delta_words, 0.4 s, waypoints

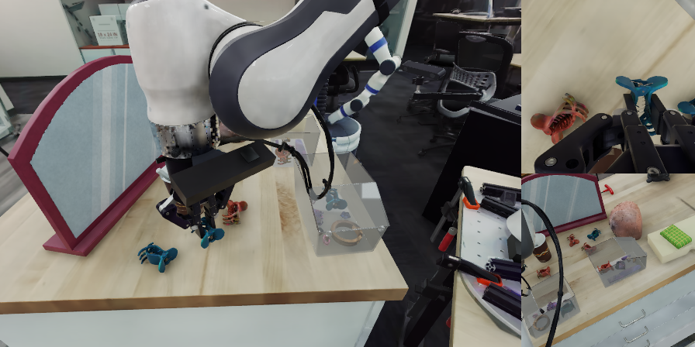R -104 339 328, 0 100 1, -77 1 -64, 19. Camera 393, -1 56 83, 100 1 0

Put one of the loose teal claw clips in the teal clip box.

R right 70 up 83 away 25 cw 10 close 19
